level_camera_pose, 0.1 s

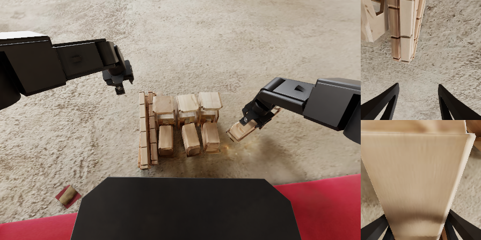R 328 632 348, 1 100 -2, -58 2 82, 60. L -227 510 458, 0 99 17, -96 5 -27, 55. Base. Camera 762, 1 87 49, 100 -1 0
R582658337501600498442502582060 L443627365500599517404505473055 B500500500

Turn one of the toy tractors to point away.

R586658338502600499467502594019 L443628365500599517404505473055
